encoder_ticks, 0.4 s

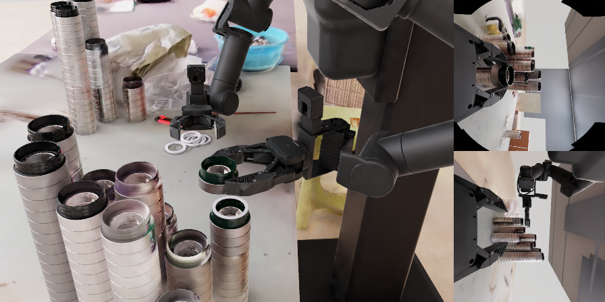R joints 146 -146 -83 -62 -61 -64 49, 284 29 175, -5 98 18, 100 5 0, 83. L joints 56 28 -16 -122 -1 -32 55, 241 295 246, 92 39 1, 39 -92 1, 68. Camera 255 939 695, -4 -85 -53, -100 4 1
3714,383,1109,1342,1352,1324,2600,83,2689,2361,1863,656,2031,1680,2670,68

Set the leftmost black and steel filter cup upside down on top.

3708,398,1111,1324,1352,1327,2597,83,2724,2393,1910,669,2075,1634,2655,61
